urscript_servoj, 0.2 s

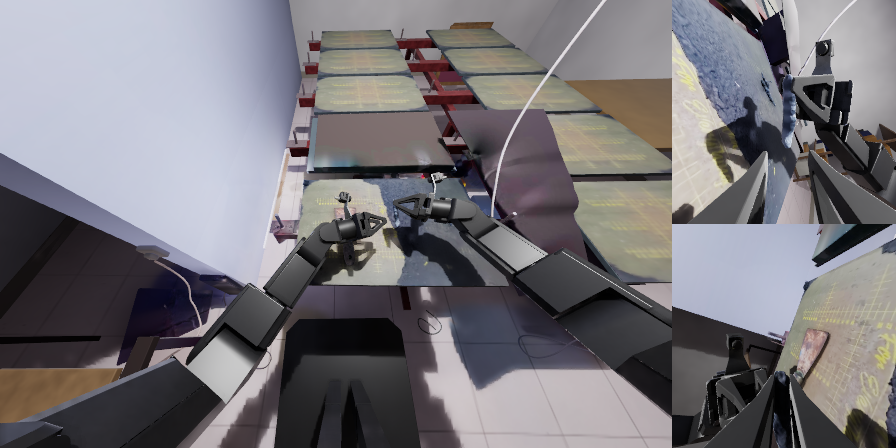R joints -20 36 38 -71 -106 30 43, 558 -158 117, 35 92 -19, 34 -31 -89, 12. L joints 10 -4 -33 82 74 -9 -39, 500 -100 107, 32 -93 -18, -33 -29 90, 33. Torso joints 16. Base. Camera 217 23 573, 52 1 -86, -1 -100 -2
servoj([-0.3480, 0.6337, 0.6586, -1.2408, -1.8470, 0.5252, 0.7513]) # right
rq_move(225) # right
servoj([0.1819, -0.0772, -0.5739, 1.4242, 1.2994, -0.1569, -0.6819]) # left
rq_move(172) # left
set_torso([0.016])
set_base([0.000, 0.000, 0.0000])

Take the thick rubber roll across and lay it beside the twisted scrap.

servoj([-0.3377, 0.6231, 0.6540, -1.2394, -1.8685, 0.5296, 0.7473]) # right
rq_move(240) # right
servoj([0.1887, -0.0666, -0.5739, 1.3984, 1.3047, -0.1856, -0.6713]) # left
rq_move(169) # left
